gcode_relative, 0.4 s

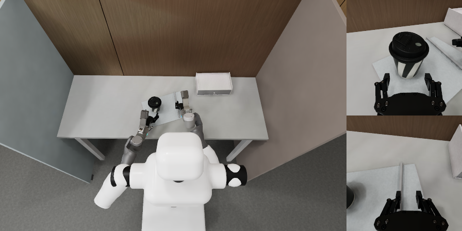R 543 -40 68, 82 14 -56, 17 -99 0, 31. L 463 152 66, 92 -25 -31, -26 -96 -1, 72. Camera -161 31 1250, 45 -2 -89, -1 -100 1

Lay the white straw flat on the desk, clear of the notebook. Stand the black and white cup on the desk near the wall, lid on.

T1 G91 G1 X-1.1 Y8.8 Z-5.9 A-0.5 B2.7 C-0.6 S30.9
T2 G91 G1 X-2.1 Y0.0 Z-12.7 A0.2 B1.2 C0.6 S72.4
